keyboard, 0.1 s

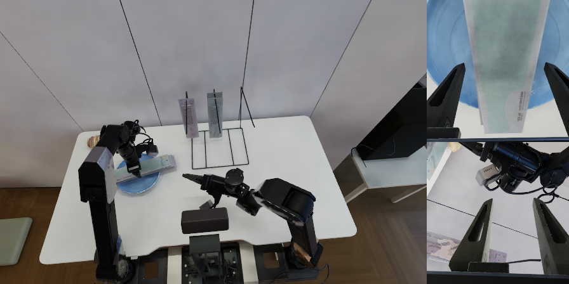R -104 731 347, -96 -1 29, -13 -89 -45, 40. L -334 841 441, 0 100 1, 34 1 -94, 82. Camera 903, -1 83 56, 100 2 0

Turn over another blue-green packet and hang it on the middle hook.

-
